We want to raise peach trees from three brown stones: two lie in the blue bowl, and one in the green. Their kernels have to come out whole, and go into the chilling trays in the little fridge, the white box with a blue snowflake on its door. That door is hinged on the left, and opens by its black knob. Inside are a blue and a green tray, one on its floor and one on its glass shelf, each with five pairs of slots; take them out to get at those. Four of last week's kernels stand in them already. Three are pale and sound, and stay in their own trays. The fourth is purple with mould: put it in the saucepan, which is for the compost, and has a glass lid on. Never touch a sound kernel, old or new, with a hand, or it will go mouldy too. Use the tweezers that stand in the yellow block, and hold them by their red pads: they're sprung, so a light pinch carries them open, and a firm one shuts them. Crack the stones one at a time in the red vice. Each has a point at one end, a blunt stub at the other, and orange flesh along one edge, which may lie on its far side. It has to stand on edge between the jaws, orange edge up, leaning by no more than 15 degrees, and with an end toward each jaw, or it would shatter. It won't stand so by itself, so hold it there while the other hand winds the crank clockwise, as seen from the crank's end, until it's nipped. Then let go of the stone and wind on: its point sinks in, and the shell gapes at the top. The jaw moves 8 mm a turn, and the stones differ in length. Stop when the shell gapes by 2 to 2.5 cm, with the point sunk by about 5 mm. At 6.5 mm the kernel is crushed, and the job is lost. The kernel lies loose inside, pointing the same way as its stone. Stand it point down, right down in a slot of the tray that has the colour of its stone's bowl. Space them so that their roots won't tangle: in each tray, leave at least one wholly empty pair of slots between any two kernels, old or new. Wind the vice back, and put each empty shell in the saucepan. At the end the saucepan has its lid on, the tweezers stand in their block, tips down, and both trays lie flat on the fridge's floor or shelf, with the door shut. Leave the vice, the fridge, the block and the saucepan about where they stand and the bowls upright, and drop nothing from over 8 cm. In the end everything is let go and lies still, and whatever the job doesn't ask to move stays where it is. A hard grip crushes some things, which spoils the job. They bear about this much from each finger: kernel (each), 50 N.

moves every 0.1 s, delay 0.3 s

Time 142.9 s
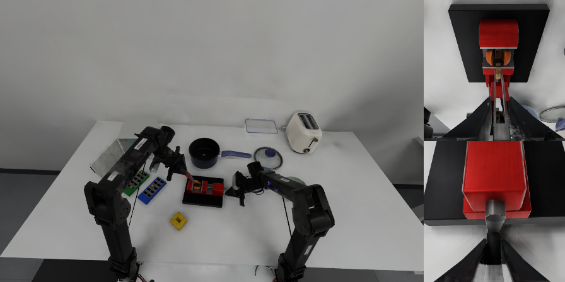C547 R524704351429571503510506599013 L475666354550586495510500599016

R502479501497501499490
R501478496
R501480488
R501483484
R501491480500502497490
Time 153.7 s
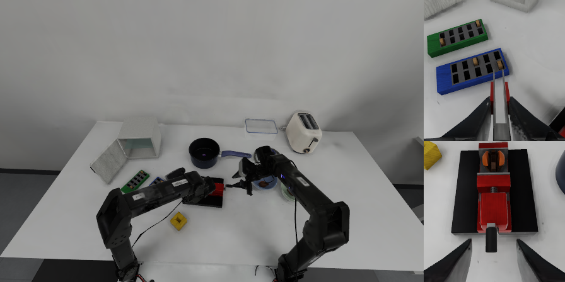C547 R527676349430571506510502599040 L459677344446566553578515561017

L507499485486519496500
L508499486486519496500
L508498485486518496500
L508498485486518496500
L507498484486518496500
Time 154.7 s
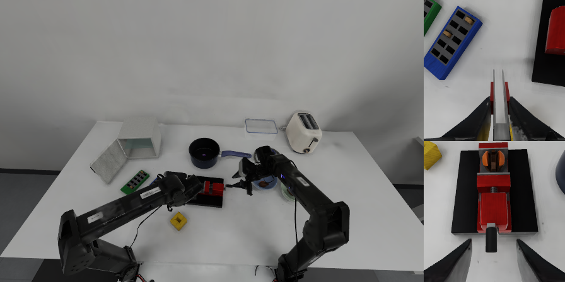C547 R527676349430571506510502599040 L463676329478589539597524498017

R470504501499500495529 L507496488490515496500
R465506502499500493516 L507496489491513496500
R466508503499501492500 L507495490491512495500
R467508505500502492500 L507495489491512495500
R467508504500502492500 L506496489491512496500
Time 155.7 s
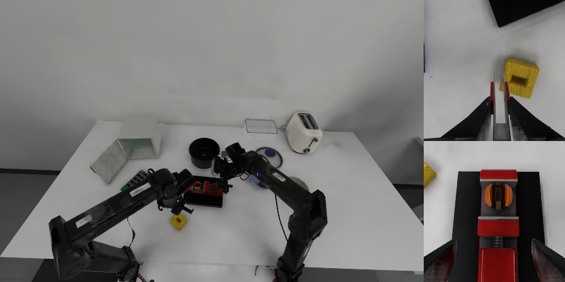C547 R501679350441581503508502600068 L465674318494599512587512451017

R486506503500501495500 L506497495495506496500
R485507502500501496500 L506497495495506496500
R487507500499501496500 L506496495496505496500
R490506501499501496500 L505496496497504496500
R492505502500501497500 L505497497498503497500
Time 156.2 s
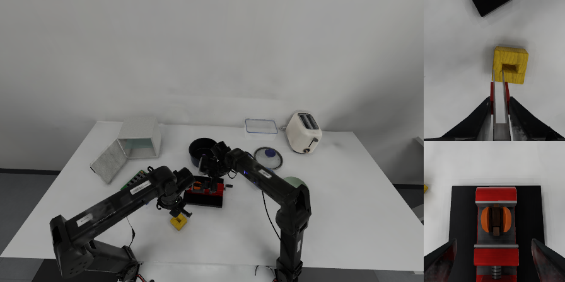C547 R492680351447584503509502600068 L466674315496600504581506442017

R494506502500501497500 L505497498498503497500
R493506502500501497500 L505497498498503496500
R493506501500501497500 L505497497498503496500
R494505501500501497500 L505497497498502497500
R496505502 L505497498499501497500
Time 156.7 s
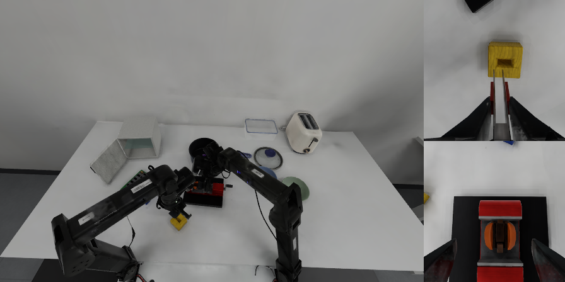C547 R488680351449586503508502600068 L466674314497600501578503438017

R499505502 L505497499499500497500
R501505502 L505497500500500496500
R501505502 L505497500500500496500
R500505502 L505497500500500497500
R500504502 L504498500
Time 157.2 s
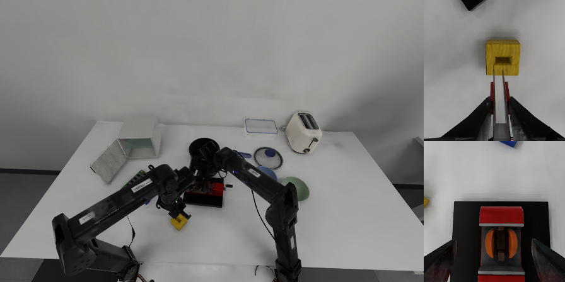C547 R486681351450587502508502600068 L466673314496600500577502436017

R500503501 L502499500
hold
hold
hold
hold
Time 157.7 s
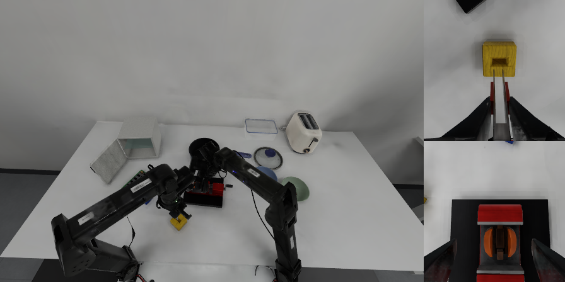C547 R486682351451587503509502600068 L467673314499600499577500436017

hold
R499512504
R499524507500501499500
R500529506
R500525504
R500517503
R500514503
R500507502
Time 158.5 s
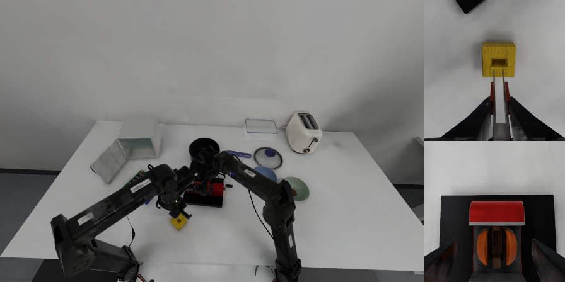C547 R486691352452588503510502599068 L467673314499600500577500436017

R501503502
hold
hold
R501500500500500500466
R501500500500500500466
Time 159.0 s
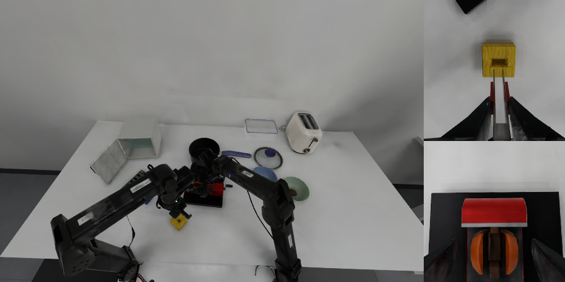C547 R485694353452588503510502599068 L467673314499600500577500436017

R501500501500500500480
R501500501500500500495
R500500500500500500495
R500500500500500500495
R500500500500500500505
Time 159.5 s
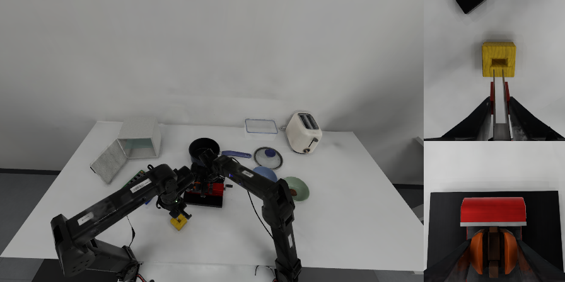C547 R486694353452588504510502599040 L467673314499600500577500436017

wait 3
R500485500
R500471500
R500466507501503502500
R502469513502507503500
R504475525503513506500
R504479533504517508500
R501487525504512506500
R499486526504512506500
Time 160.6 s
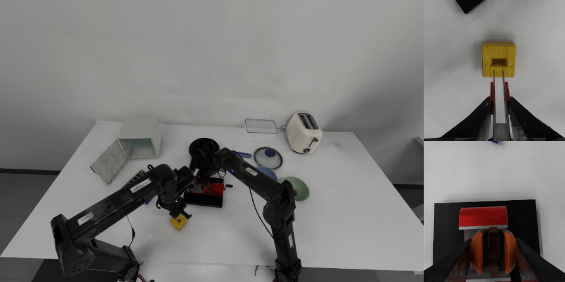C547 R487682360449585511520500598040 L467673314499600500577500436017

R499483531505515508500
R499487525504512507500
R501490528504513506500
R501490533505516508500
R500491526504512506500
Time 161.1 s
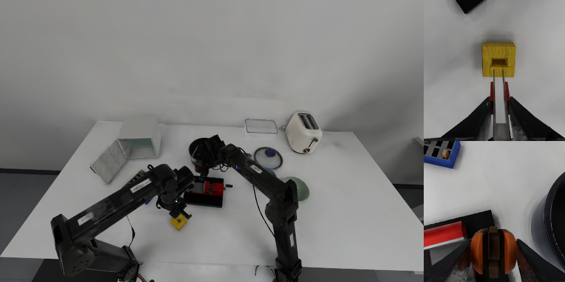C547 R487677371445579526538496592040 L467673314499600500577500436017

R501493529504513506500 L502511502
R501494533504516508500 L503522504
R501494527504512506500 L504517505
R501494529505513507500 L503512504
R500496534505515508500 L501511502
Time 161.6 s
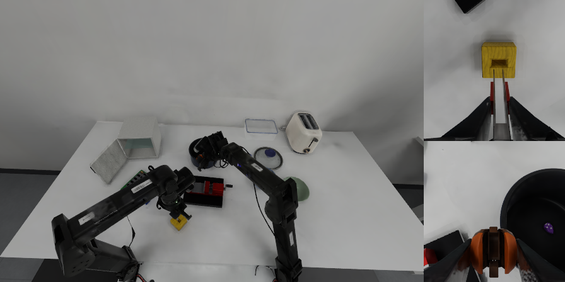C547 R488675384445573542557496582040 L467677314499600499577500436017

R500497528504512506500 L500508501
R502497527504512506500 L501507502
R501496527505512507500 L501508501
R501497529505513507500 L500508501
R501497519503509504500 L500504501
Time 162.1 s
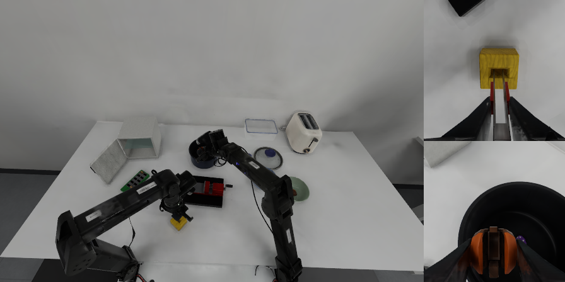C547 R490675396449566556571496570040 L468682314499600499577500437017

R500495515503507504500 L501503501
R500495515503507504500 L501504501
R500497516503507504500 L500504501
R501499514502506503500 L500503501
R501497512502505503500 L500503501
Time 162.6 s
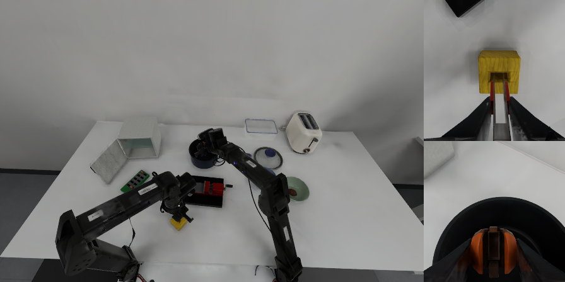C547 R490675404453560565580498560040 L468684314499600499578500437017

R500496511503505503500 L500503500
R500497511503505503500 L500503500
R500498511503505503500 L501503501
R500498509502504502500 L501502501
R500496506502503501500
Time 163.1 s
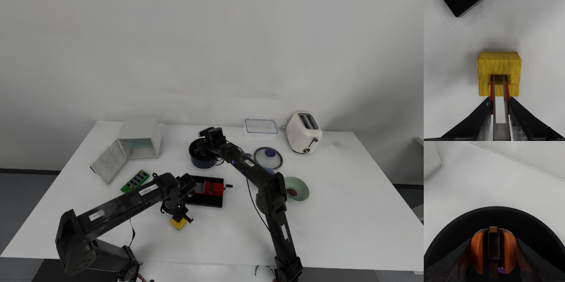C547 R491675409456557569584500554040 L468686314499600499577500437017

R500496504
R500497503
R499498502
R499498502
R499498502
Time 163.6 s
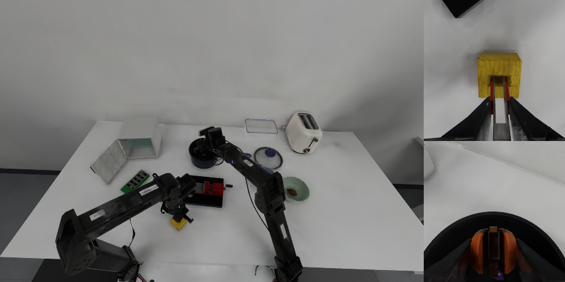C547 R491675411457556571586500552040 L468686315499600500577500437017

R499498501
hold
hold
hold
R497515504496500498500
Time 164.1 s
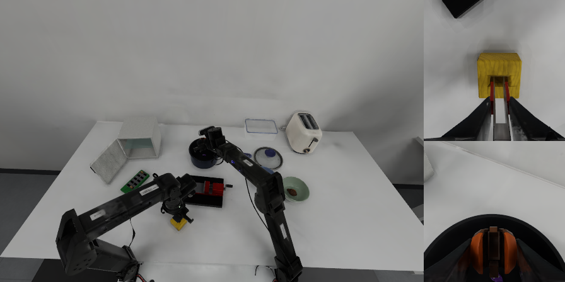C547 R491675411458555572586500551040 L468686315499600499577500436017

R495529508493500496500
R497530503493499496500
R498532502492499496500
R496530507492500496500
R498531504494500496500
R502532498495500497500
R502515499
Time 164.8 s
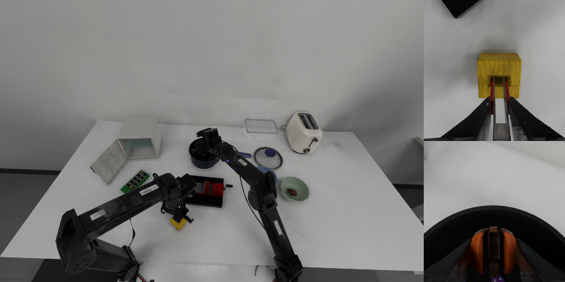C547 R488686416460562568586500551040 L468686315499600499577500436017

R501504501
R501502501500500500516
R502502500499500500516
R502502500499500500510
R502503500
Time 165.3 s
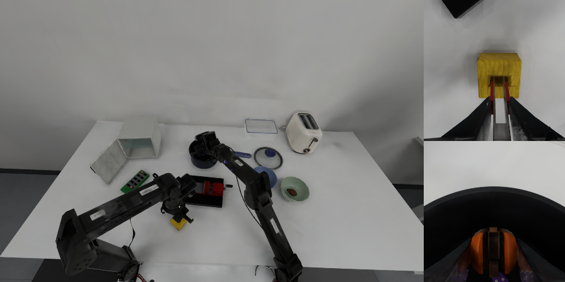C547 R488693415462566565586500551045 L468686315499600499577500436017

R502503500
R501502499
R500502499
hold
R502483495503500502500
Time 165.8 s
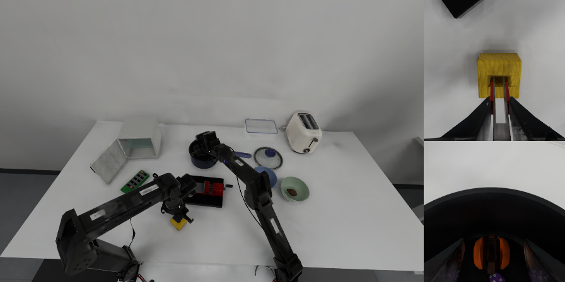C547 R489693415462566565586500550054 L468686315499600499577500436017

R505463491507500504500
R505446492511500507500
R503440494513500508500
R510461492506502505507
R517480490500504502507
